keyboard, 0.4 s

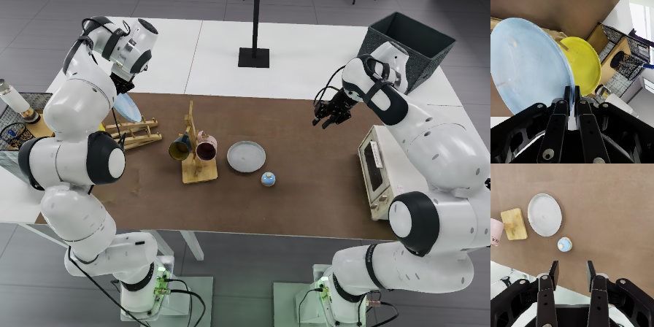R 294 738 665, -42 91 0, 91 42 0, 42. L -518 721 781, -63 77 -12, -58 -56 -59, 7. Camera 1040, 1 84 55, 100 -2 0

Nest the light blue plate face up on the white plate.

L> d105 f32 w22 i10 q10 l7 x7
